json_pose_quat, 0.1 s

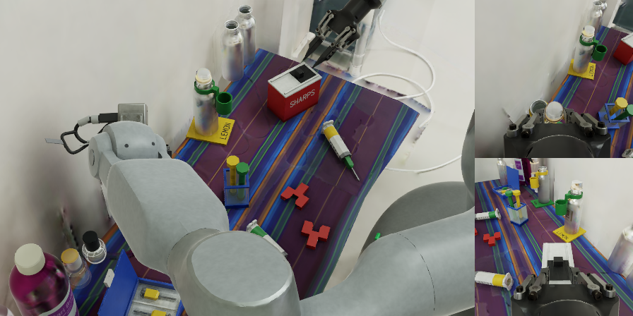R 470 -323 120, 36 73 -58, 90 -44 1, 30. L 604 126 189, 32 -52 -79, -86 -51 -2, 30. Camera 141 676 1068, 29 -55 -78, -89 -46 0
{"right": {"position": [0.470, -0.323, 0.120], "rotation": [0.240, -0.753, -0.471, -0.392], "gripper": 0.030}, "left": {"position": [0.604, 0.126, 0.189], "rotation": [0.155, 0.820, -0.471, 0.286], "gripper": 0.030}}

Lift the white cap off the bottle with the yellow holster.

{"right": {"position": [0.470, -0.324, 0.120]}, "left": {"position": [0.572, 0.121, 0.181], "rotation": [0.158, 0.819, -0.474, 0.283], "gripper": 0.000}}
